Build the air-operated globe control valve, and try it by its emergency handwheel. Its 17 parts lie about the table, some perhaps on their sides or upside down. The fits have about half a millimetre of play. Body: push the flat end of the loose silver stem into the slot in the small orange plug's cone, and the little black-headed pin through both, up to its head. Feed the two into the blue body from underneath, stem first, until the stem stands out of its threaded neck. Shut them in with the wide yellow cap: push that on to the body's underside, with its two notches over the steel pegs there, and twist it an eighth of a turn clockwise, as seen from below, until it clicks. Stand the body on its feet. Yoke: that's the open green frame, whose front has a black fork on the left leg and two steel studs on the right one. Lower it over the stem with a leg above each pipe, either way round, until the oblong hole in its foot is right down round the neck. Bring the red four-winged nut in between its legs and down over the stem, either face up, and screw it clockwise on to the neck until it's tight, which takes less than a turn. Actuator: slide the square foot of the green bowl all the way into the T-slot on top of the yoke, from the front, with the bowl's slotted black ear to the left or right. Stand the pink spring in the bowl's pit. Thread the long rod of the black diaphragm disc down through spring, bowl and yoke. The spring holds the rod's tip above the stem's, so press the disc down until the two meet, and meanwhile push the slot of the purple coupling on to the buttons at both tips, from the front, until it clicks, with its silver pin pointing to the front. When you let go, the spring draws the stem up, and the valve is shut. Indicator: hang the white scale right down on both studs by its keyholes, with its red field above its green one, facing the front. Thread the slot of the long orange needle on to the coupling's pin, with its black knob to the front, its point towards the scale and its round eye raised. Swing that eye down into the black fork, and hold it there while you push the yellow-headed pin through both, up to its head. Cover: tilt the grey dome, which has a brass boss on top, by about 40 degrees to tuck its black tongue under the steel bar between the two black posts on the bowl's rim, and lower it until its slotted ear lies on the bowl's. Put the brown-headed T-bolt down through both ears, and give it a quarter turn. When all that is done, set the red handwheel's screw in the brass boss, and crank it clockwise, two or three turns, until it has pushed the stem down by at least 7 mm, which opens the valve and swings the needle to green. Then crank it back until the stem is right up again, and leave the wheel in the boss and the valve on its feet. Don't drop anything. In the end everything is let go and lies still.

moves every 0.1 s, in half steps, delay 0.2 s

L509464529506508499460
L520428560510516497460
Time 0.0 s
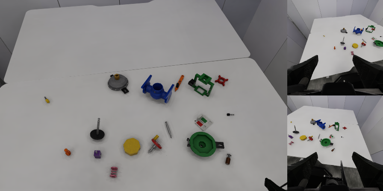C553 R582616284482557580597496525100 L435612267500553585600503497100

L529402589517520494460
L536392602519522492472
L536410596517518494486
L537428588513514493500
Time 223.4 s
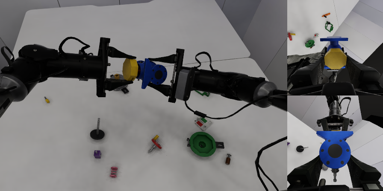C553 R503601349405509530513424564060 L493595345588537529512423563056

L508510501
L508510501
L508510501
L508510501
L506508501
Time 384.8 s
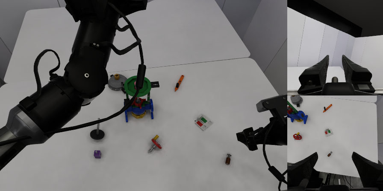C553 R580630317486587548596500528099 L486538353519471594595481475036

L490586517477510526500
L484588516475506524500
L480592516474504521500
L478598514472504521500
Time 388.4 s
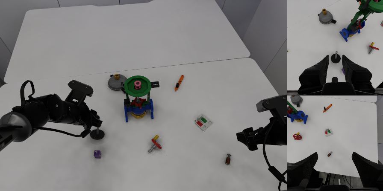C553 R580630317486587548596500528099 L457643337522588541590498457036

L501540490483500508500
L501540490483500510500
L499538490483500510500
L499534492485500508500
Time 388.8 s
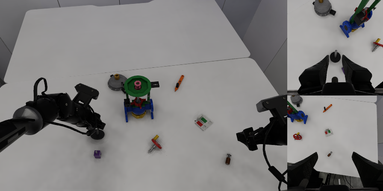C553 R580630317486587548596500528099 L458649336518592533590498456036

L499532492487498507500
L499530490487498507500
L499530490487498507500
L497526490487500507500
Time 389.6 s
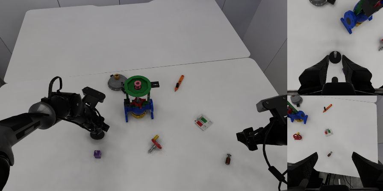C553 R580630317486587548596500528099 L459655336513596526590500456036

L495512491494498501500
L497510492
L497508494
L498504496
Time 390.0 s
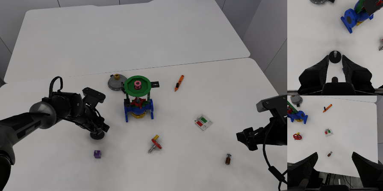C553 R580630317486587548596500528099 L459656336512596525590500456036

L498504498
hold
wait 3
L500512500500500502488
L500522502500500502488
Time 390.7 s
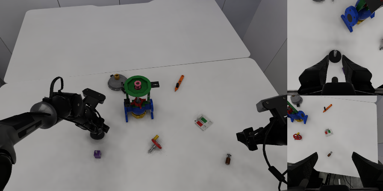C553 R580630317486587548596500528099 L459656335512596523590499456036

L502526504500500502494
L503524506
L505520507
L505518507
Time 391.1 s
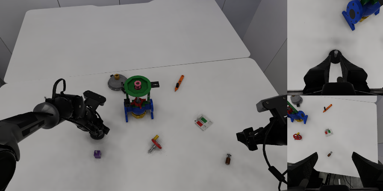C553 R580630317486587548596500528099 L458660335511597522590500457025

L506518505
L506516505
L506512505
L506506505
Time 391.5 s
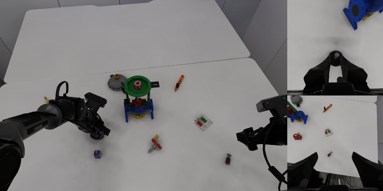C553 R580630317486587548596500528099 L458663336510597522590500457025

L506502505
L506500503
L506500503
L504500502
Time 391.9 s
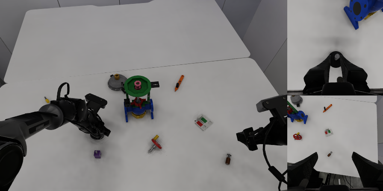C553 R580630317486587548596500528099 L458664336510597522590500457025

hold
hold
hold
hold
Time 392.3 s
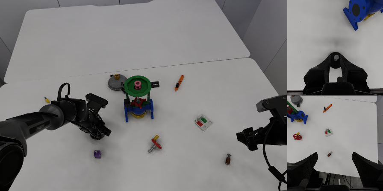C553 R580630317486587548596500528099 L459664336511597523590500456025

L500500500500498500475
L500500500500498500475
L500500500500498500490
L500500500500498500494
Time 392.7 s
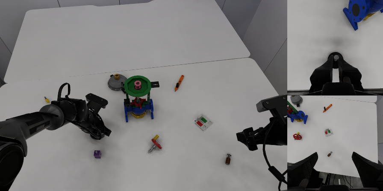C553 R580630317486587548596500528099 L459664336511597523590500456007

L500500500500498500494
L500500500500500500494
hold
hold
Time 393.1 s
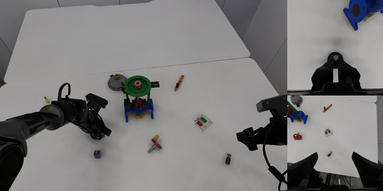C553 R580630317486587548596500528099 L459664336511597523590500457007

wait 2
R480494522510498505469 L507474495500498498494
R457486544519496508469 L513446491499496494494
R448482555525496511483 L515432490499494492494
R438476558529496513500 L535434490498488484494
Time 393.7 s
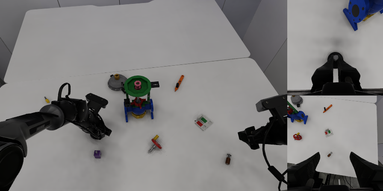C553 R579629319485586549596500529078 L459663336511597523590500457007

R432474555531494515500 L557442490497482474494
R435476547529494515500 L563452493497482472494
R430474539529492515500 L569450491495482469494
R422472532530488517500 L573444490495480467494
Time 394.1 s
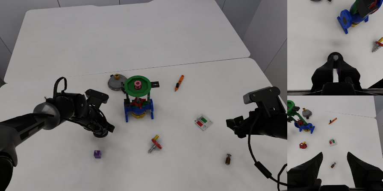C553 R569626327478577560594501533069 L465655334517596522592492462007

R429474525527490515500 L565446491495482469494
R426472514527486515500 L568442489495484467494
R421472508527484515500 L572438487494484465494
R427474502525484511500 L568442489493486467494
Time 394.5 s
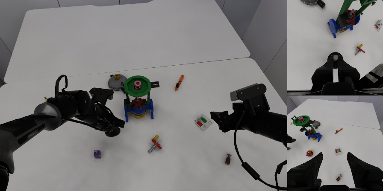C553 R557623332468566569592503539069 L475649332529593522593477471007

R428472495525484513500 L568438485491486467494
R425470488525482513500 L570432483492486465494
R429472485523484512500 L566434483491488467494
R430472479523484514500 L566430483491490467494
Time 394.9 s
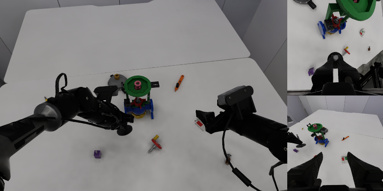C553 R545620332457554572587503549069 L485642329542588521590462480007

R426472472522482516500 L566426481492490465494
R432474473523482514500 L562428480491490467494
R429478470520482516500 L544446486494494477494
R423480464522480516500 L525464495497498486494
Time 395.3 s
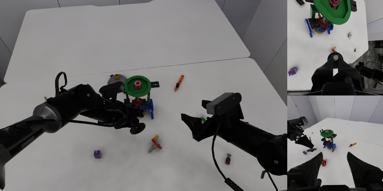C553 R532616327445541573580503559069 L497633326556580520583445489007

R424484462520482516500 L512476497499500492494
R427502468519486514500 L508478499501500494494
R432520477515490512500 L506480501
R439530484511494509500 L506480501
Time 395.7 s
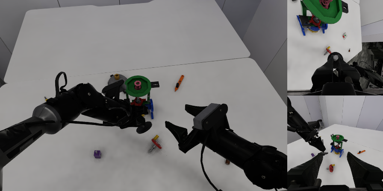C553 R521615322435531570574502567069 L499631325559578520581441491007

R459518490507496509500 L506482501
R470518495505500507500 L502488500
R478522498504502504500 L500494500
R480526496
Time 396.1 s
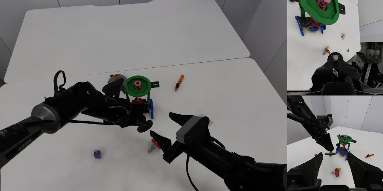C553 R511621319432526568571500571069 L500628325561577520579440490007

R484522498504502502500
R488516499
R490512499
R490508497
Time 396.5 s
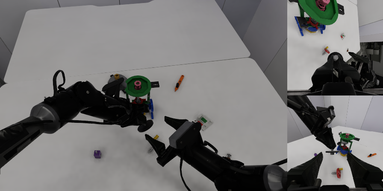C553 R508626319432526569571499570069 L500628325561577520579440490007

R490508497504500502500
R490508497
R492506497
R494500497
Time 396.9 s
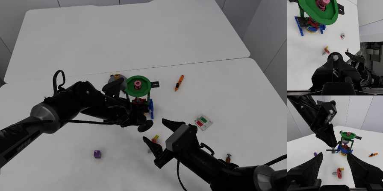C553 R507629319432525569571498570069 L500628325561577520579440490007

R496496500
R498494500
R498494498
R498492498
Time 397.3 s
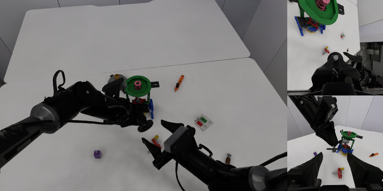C553 R507630319432525569571497570069 L500628325561577520579440490007

R498492498
R498494500
hold
hold
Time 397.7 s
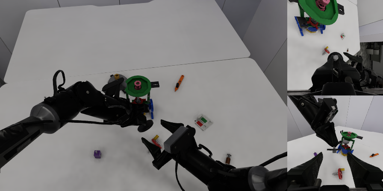C553 R506629319432524569571498570069 L500628325561577520579440490007

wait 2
R491502509
R484506514
R480504520
R480500520500500500500
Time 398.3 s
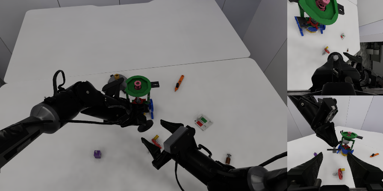C553 R506630319432524569571498570069 L500628325561577520579440490007

R482498518
R484500516
R484504516
R484506516500496496500
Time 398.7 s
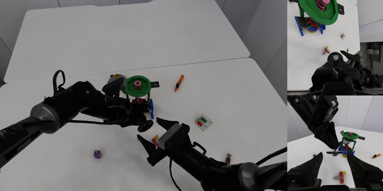C553 R503630321433524570572499570069 L500628325561577520579440490007

R487504513
R491504507
R496502504
R498502504
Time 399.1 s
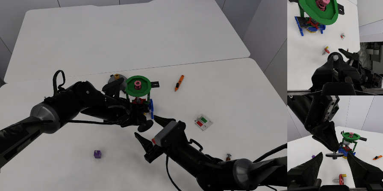C553 R501631323432524570571498570069 L500628325561577520579440490007

R498502504
R498502504
hold
hold
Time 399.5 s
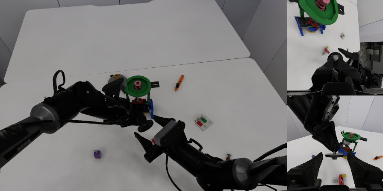C553 R501631324432524569571498570069 L500628325561577520579440490007

hold
hold
hold
R500500500500500500460
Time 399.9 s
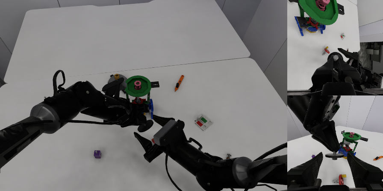C553 R501631324432525569571498571069 L500628325561577520579440490007

R500500500500500500460
R500500500500500500460
R500500500500500500460
R500500500500502500460
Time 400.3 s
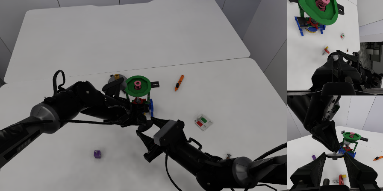C553 R501631324432525569571498571051 L500628325561577520579440490007

R500500500500502500460
hold
hold
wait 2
L500500500500500500514
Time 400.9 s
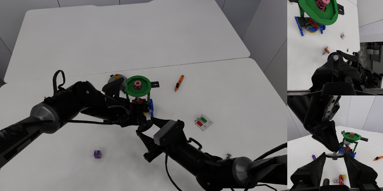C553 R501631324432525569571497571051 L500628325561577520579440490007

L500500500500500500514
L500500500500500500510
hold
L475488487502498502500
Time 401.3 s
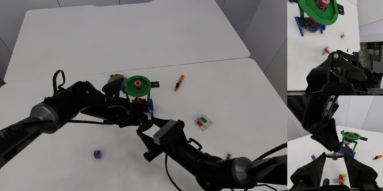C553 R501631324433525570572498570051 L500628325561577520579440490019

L450478477504496504500
L435474467503496506500
L422490476507496513500
L413502483508496517500
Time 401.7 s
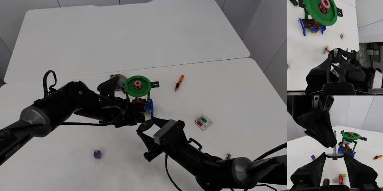C553 R501632324433525570572498570051 L496624323561576523579440490020

L408510490510494519500
L430512495508496515500
R497488510495504508490 L431514491510498517500
R496480520489508513490 L423514486510498519500
